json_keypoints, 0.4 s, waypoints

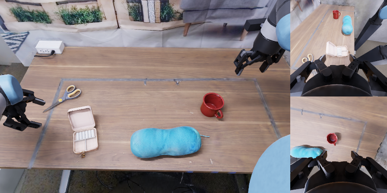R 564 -320 293, -1 1 -100, 17 -98 -1, 85. L 439 416 204, 11 -66 -75, -99 -17 1, 85. Camera 91 47 795, 58 0 -81, 1 -100 0
{"right": {"points": [564.7, -320.4, 413.3, 554.7, -268.2, 293.7, 573.0, -371.4, 293.0]}, "left": {"points": [425.5, 495.1, 293.1, 387.1, 407.3, 203.9, 490.2, 425.1, 203.4]}}

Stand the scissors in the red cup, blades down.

{"right": {"points": [558.2, -371.3, 485.2, 554.0, -318.7, 365.3, 563.0, -423.2, 365.0]}, "left": {"points": [425.5, 495.1, 293.2, 387.0, 407.3, 204.0, 490.5, 425.2, 203.5]}}
